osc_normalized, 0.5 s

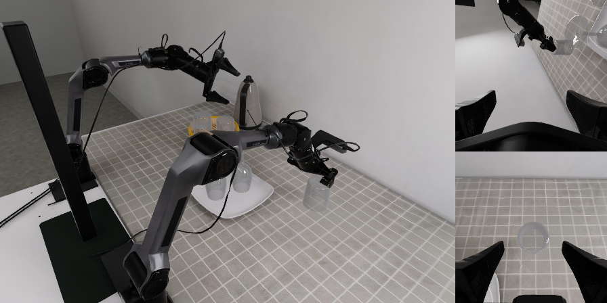R 551 -296 133, 57 -1 -82, 0 -100 1, 100. L 470 29 325, 44 -83 -33, -18 28 -94, 100. Camera -98 -715 684, 50 67 -54, 80 -60 1

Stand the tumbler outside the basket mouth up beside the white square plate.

[0.033, 0.002, -0.018, 0.000, 0.000, 0.000, -1.00, 0.037, -0.030, -0.007, -0.034, 0.019, -0.006, -1.00]
